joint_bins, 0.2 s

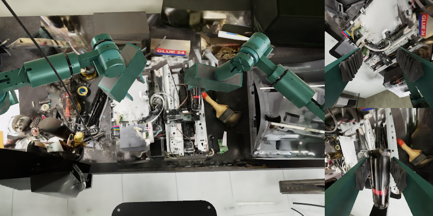R joints -39 72 45 -72 49 81 55, 513 -113 216, 18 31 -93, -8 -94 -33, 38. L joints 0 81 11 -62 -100 68 -122, 495 87 259, 1 -20 -98, 82 -56 12, 59. Camera 33 14 1331, 34 -1 -94, -3 -100 0

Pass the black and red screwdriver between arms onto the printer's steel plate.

124 130 136 116 132 127 153 0 128 128 128 128 128 128 128 193
